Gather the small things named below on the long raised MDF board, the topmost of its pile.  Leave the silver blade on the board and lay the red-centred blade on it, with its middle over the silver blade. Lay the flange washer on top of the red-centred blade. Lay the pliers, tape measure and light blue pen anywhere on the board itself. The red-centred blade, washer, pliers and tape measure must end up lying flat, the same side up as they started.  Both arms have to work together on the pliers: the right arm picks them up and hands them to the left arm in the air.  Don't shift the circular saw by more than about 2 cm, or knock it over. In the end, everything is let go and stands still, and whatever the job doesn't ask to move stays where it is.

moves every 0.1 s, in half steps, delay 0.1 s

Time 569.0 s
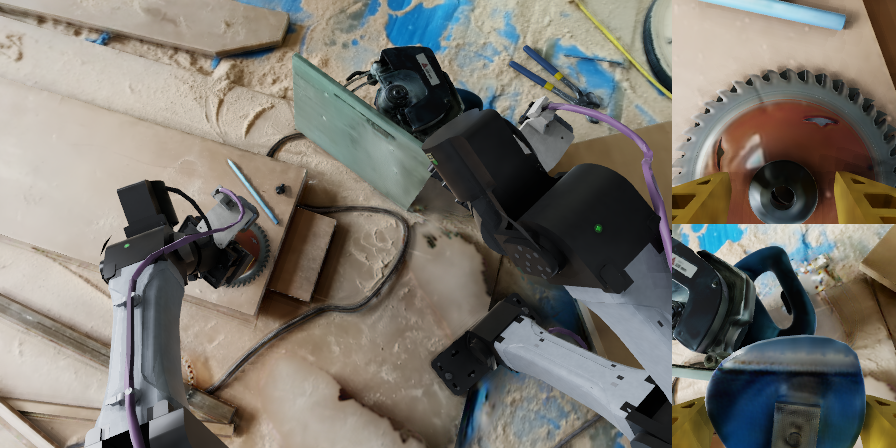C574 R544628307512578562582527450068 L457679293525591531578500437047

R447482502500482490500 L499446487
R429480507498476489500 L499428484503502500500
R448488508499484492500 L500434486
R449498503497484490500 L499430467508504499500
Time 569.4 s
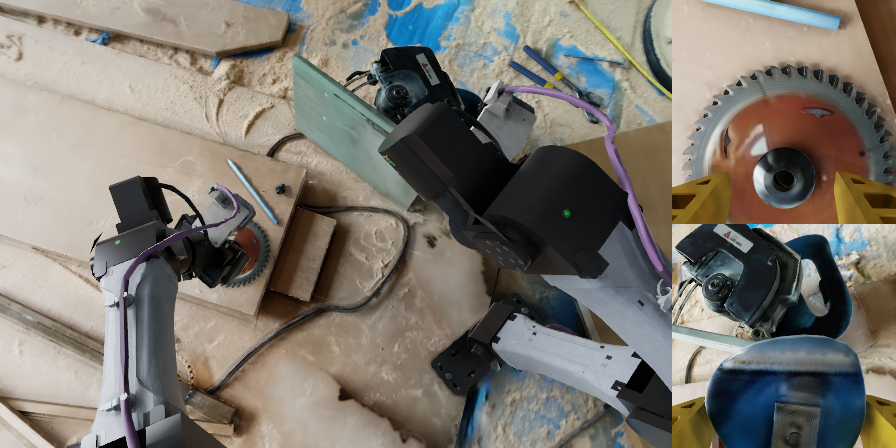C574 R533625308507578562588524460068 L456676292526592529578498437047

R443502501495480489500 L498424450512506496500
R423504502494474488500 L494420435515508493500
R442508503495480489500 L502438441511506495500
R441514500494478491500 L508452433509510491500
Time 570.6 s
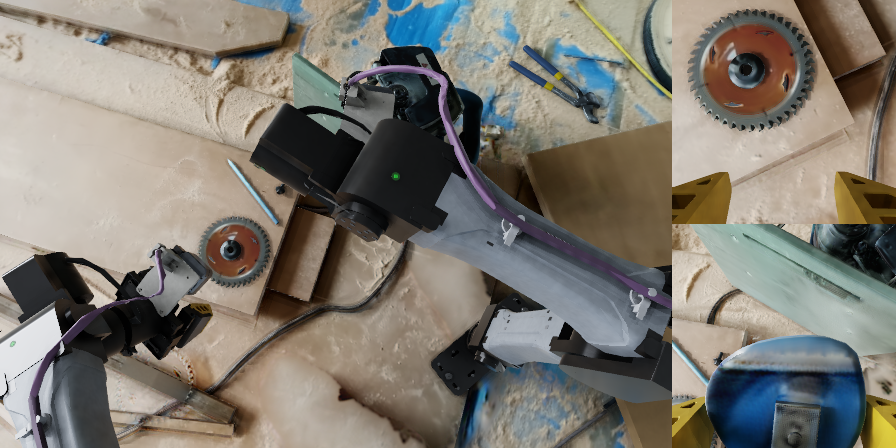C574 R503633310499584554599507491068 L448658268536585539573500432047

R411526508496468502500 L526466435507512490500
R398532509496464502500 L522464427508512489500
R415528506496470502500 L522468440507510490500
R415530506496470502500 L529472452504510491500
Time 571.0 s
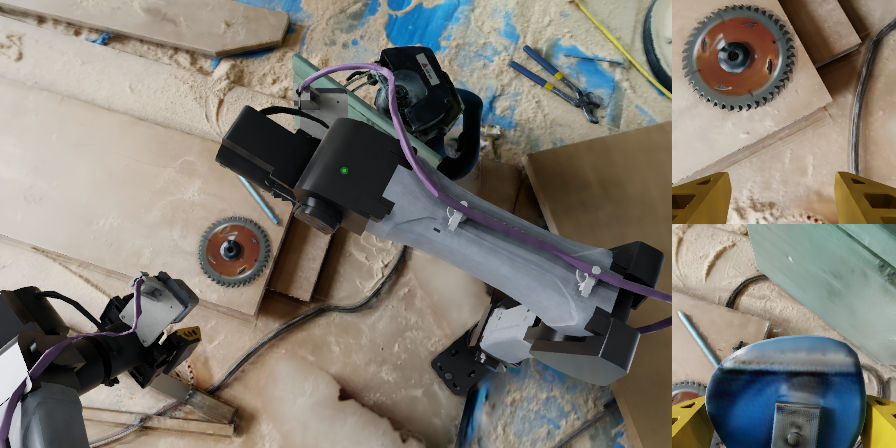C574 R494637311495585552600504503068 L447655261539583540571500430047

R412528507497468505500 L532476461503510492500
R399534508497464505500 L529476462503508492500
R416530505497470505500 L526476467502504494500
R414532504495468504500 L527478472502502494500
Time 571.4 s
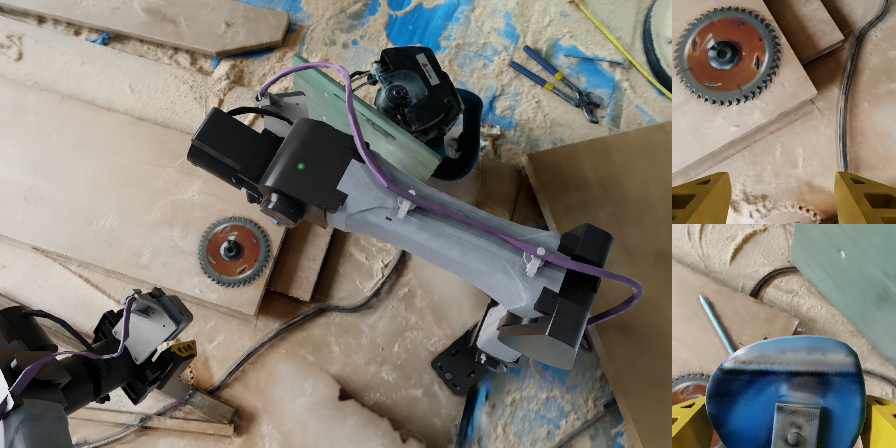C574 R483644312490587548599502517068 L446654257543581540569500427047

R409532505497466505500 L528480481502502494500
R398536506497462505500 L527482482
R414534504497468505500 L524484483
R416538502495468504500 L524484483
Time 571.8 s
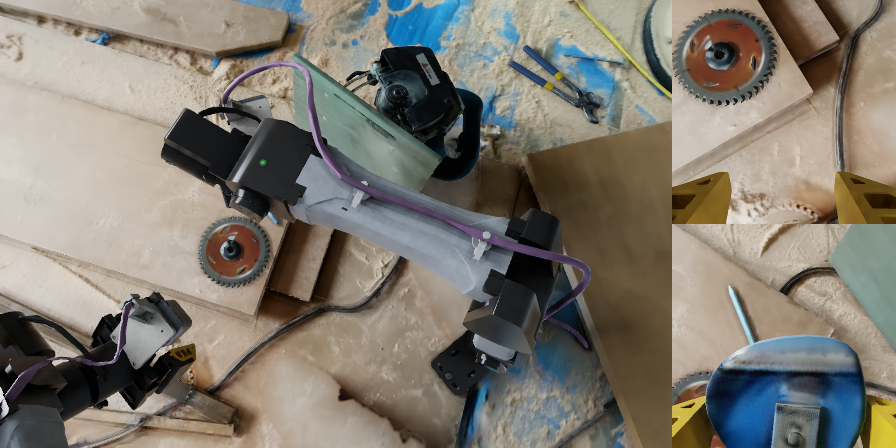C574 R472650314486589544595500530068 L447653256543580540568500427047

R412536504495466504500 L522486486
R399540505497464505500 L517492490
R416536502497470505500 L509500494
R418540499495468504500 L504504498
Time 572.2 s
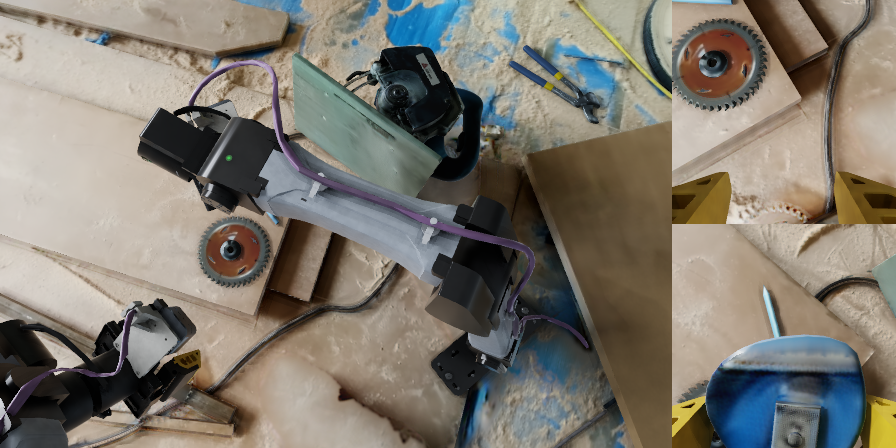C574 R462656315483590540591499542068 L450651254545580541568499427047

R415540499495466504500
R403544503495464504500
R401556502494462501500
R406562498493462500500
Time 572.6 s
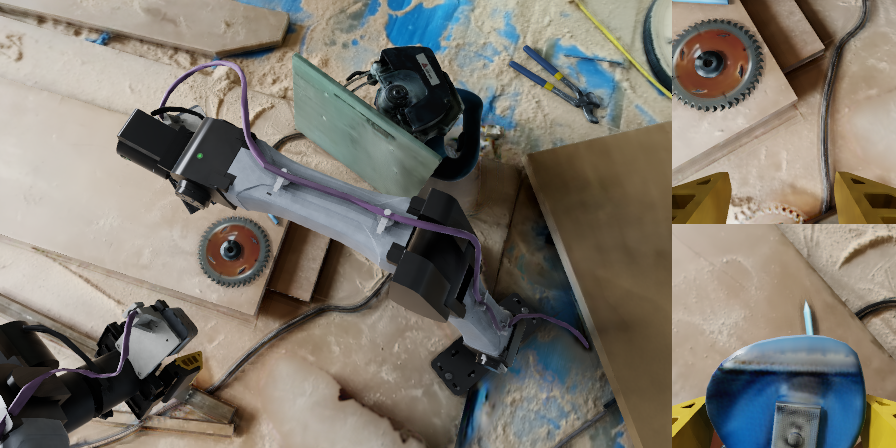C574 R451661317478591536584498554068 L450651254545579541568499427047

R427554493493468500500
R445552488493472500500
R458548487493478500500
R462542488494482501500
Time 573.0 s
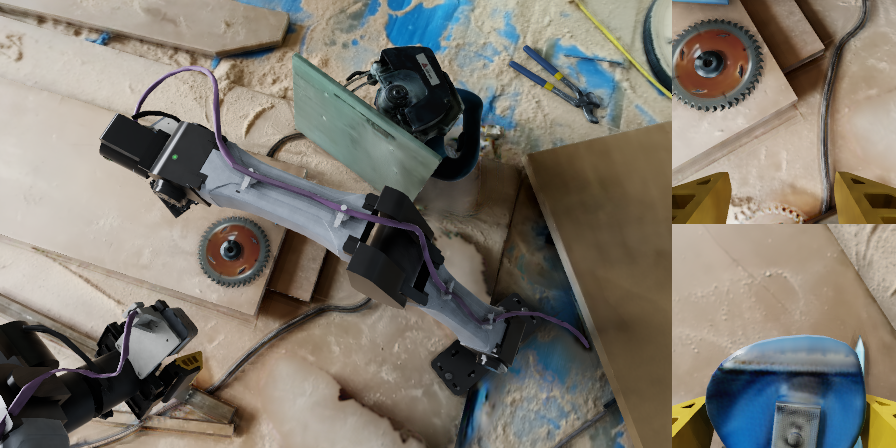C574 R443669318476592532577498563068 L450651254545579540568499427047

R466542489495486504500
R472542488495488504500
R474538489495490507500
R476538488497490505500
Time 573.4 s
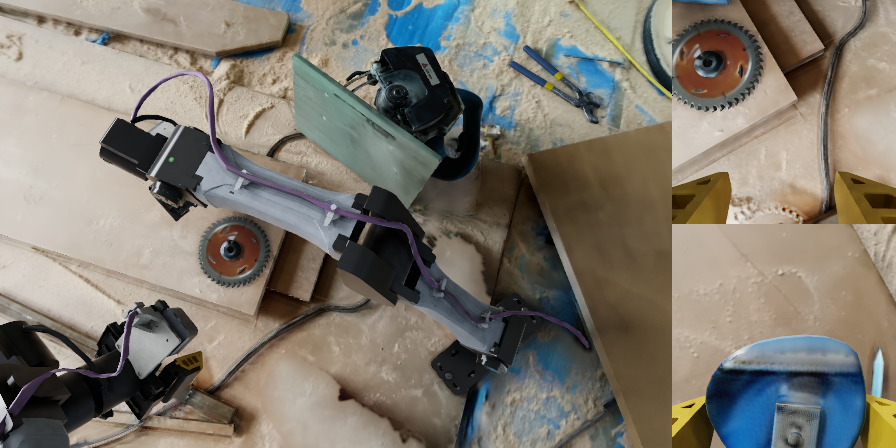C574 R441672318476592531575497566068 L450651254545579540568499427047

R480538486495492504500
R479532488495492504500
R481528489495492507500
R482528487495494504500
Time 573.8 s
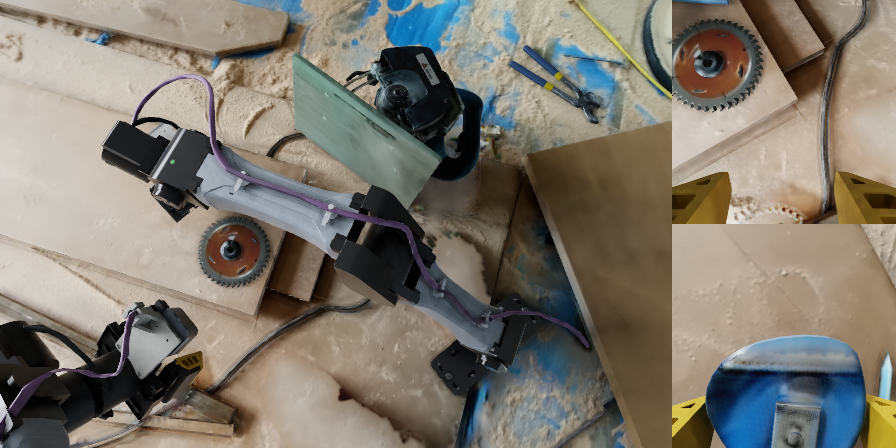C574 R441674318475592531575497566068 L450651254545579540568499427047

R482528487495494504500
R482520487495494504500
R482526487495494504500
R484532489495494504500
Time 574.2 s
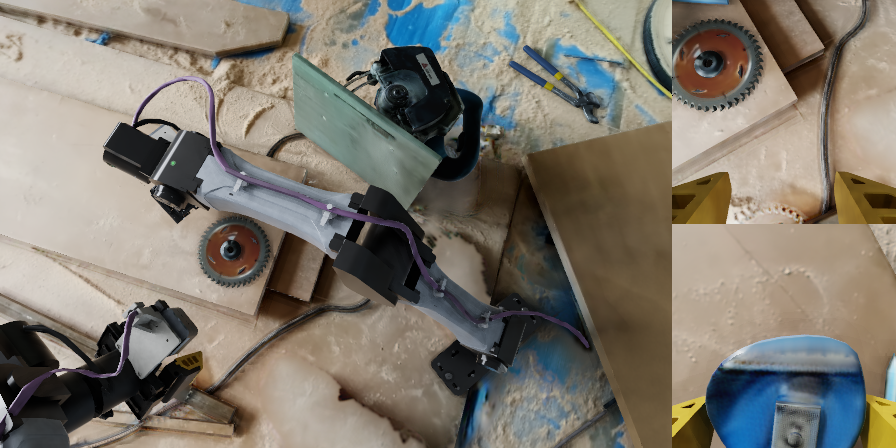C574 R440675318474592530574498567068 L450651254545579540568499427047

R490534493
R493532495
R494526498
R494520498499498502516
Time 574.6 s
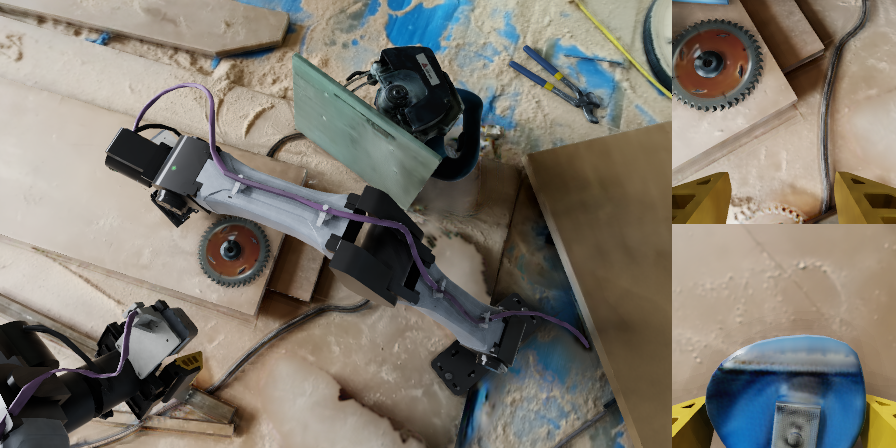C574 R439677317473592529573500568068 L450651254545579540568499427047

R497520498499498502516
R500516497498498499511
R501514496
R501510496
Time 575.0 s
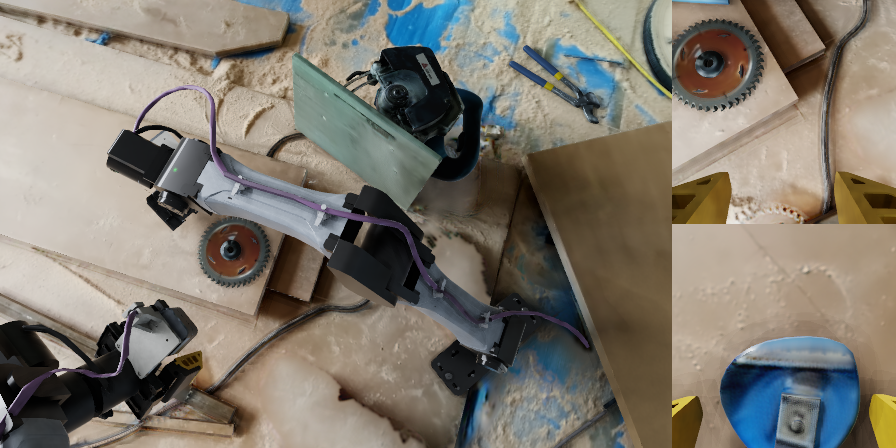C574 R439678317473591530573500568083 L450651254545580541568499427047

R501510496
R501510496
R501510496
R501508496
R502508497
R501508498
R501508498
R501508498
hold
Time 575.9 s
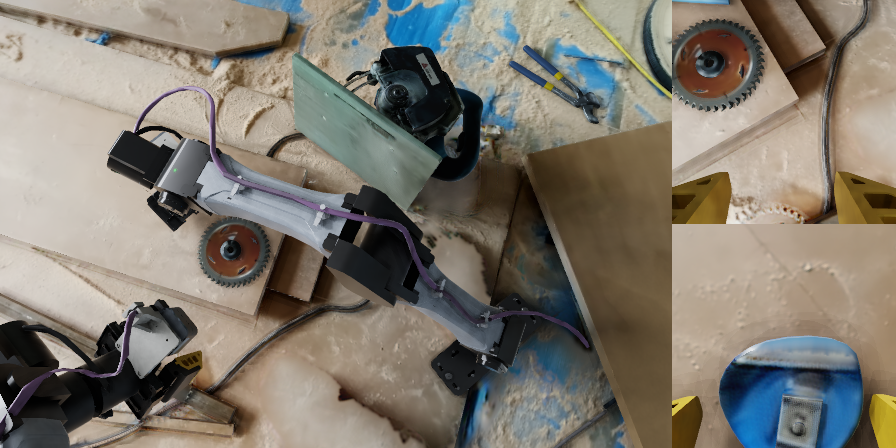C574 R439680317473592529573500569083 L450651254545580541568499427047

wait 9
R503482500
R503466500500500503500
R512438501502502504495
R520412502504502505495
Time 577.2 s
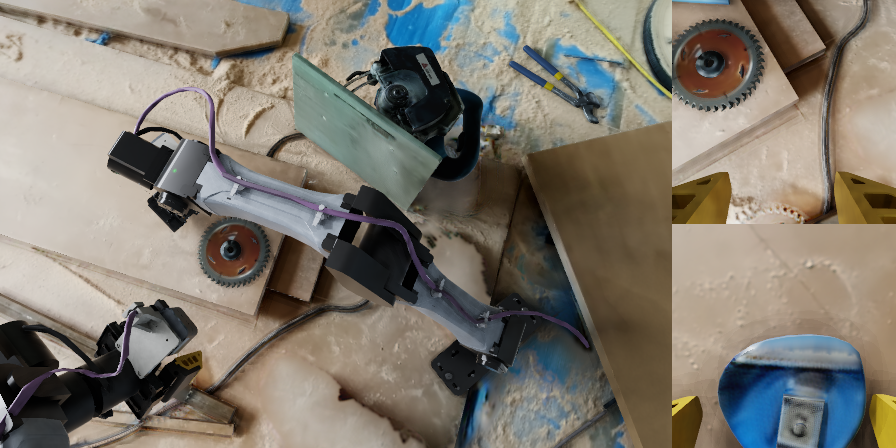C574 R439679317473592529573500569082 L450651254545580541568499427047

R527394504505502506490
R544378507507504505490
R561366511508504506490
R574362513509504504495
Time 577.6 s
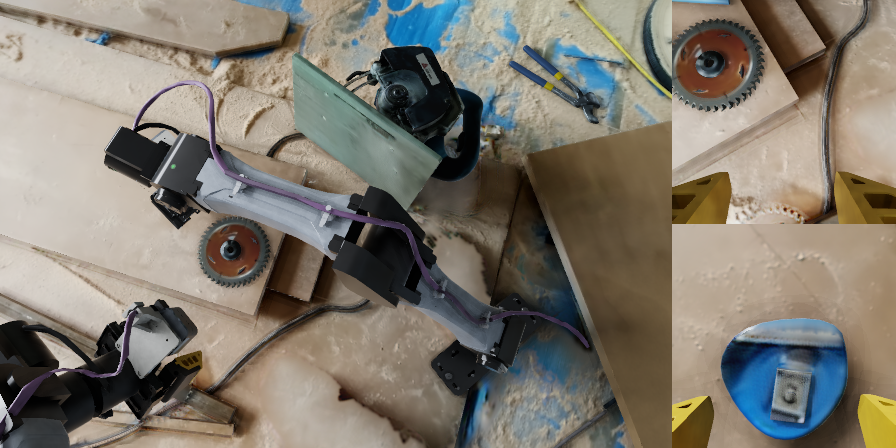C574 R442672316475593528572499569068 L450651254545580541568499427047

R569386517510506502500
R579408519508506496500
R588428518506508492500
R599430518506508487500
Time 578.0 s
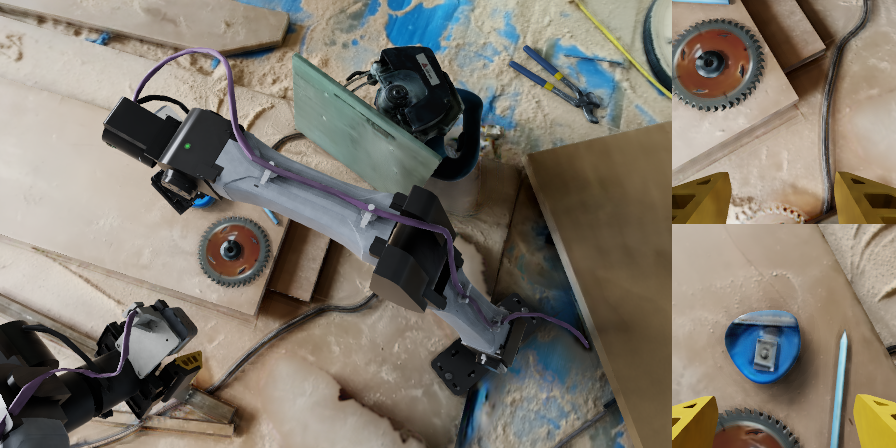C574 R449659317472591531573499568066 L450651254545579541568499427047

R591432517507508490500
R591420520509508494500
R594418519511506495500
R604418519510508492500
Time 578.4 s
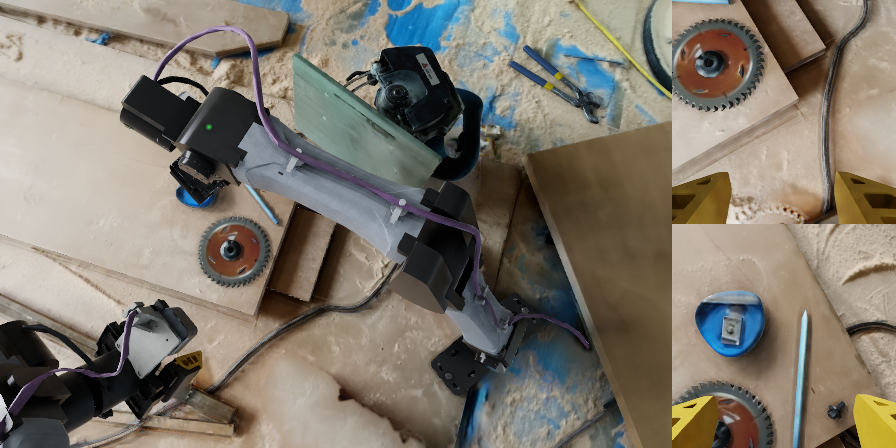C574 R458652319476592531574497567066 L450651254545579541568499427047

R589428519510508492500
R591428520512508494500
R597432519510506492500
R607428521510506492500
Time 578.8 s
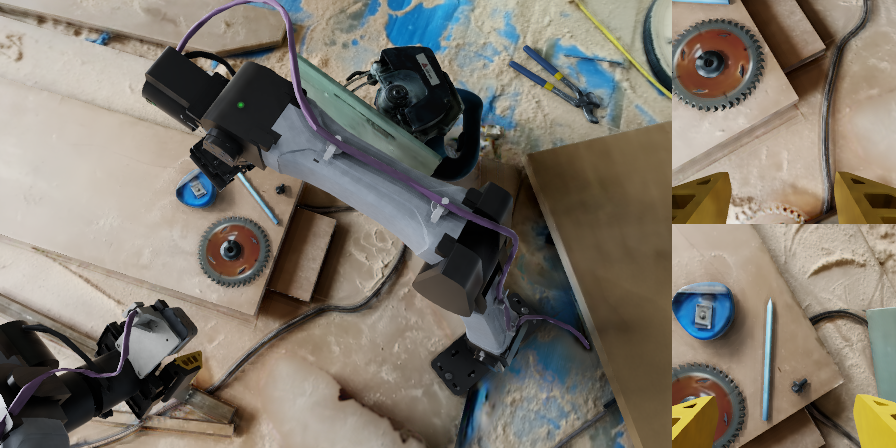C574 R468645322478592533575494565066 L450651254545579541568499427047

R595432518511506495500
R596434516511506495500
R597438514509506494500
R607438519509506494500
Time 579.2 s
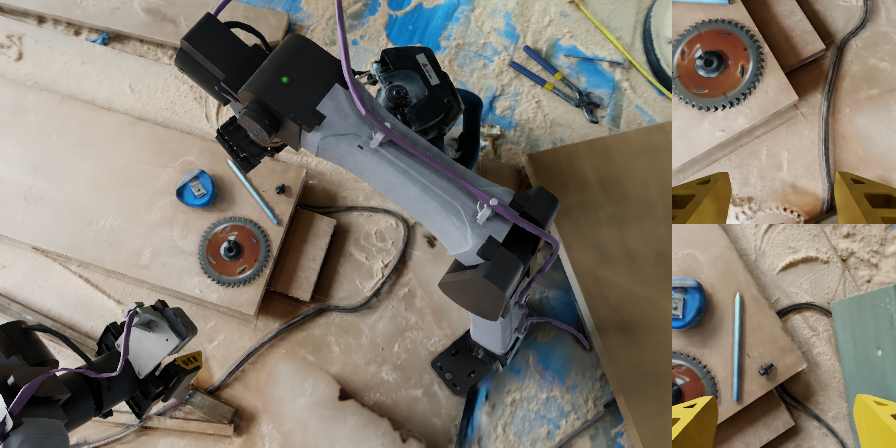C574 R478637325479591536577492564066 L450651254545579541568499427047

R592446515508506496500
R596448513507504497500
R594450512506502499500
R605450515506504499500
